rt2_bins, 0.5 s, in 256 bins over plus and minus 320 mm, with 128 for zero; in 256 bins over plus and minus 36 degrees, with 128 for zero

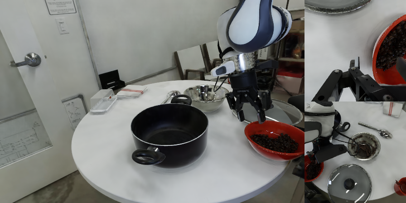R 363 -18 70, -30 8 -95, -92 24 31, 62. Camera 234 529 400, 66 -62 -42, -72 -69 -12

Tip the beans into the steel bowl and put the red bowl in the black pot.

0 126 129 123 128 128 128 77
